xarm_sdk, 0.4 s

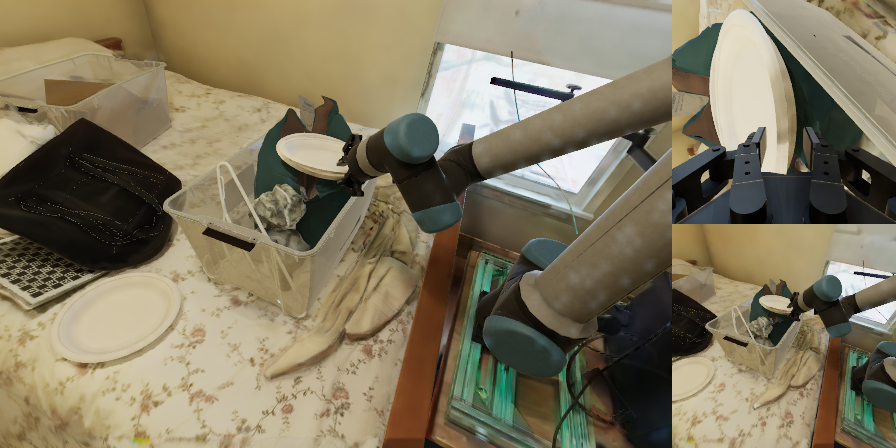R 461 -50 313, 58 -48 -66, -37 57 -74, 34. Camera 217 562 715, 29 -70 -65, -90 -44 8
arm.set_servo_cartesian([461.3, -49.8, 313.3, -131.9, 8.7, -137.5])
arm.set_gripper_position(337)

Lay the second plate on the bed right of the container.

arm.set_servo_cartesian([462.0, -50.4, 309.7, -129.9, 8.6, -137.5])
arm.set_gripper_position(0)
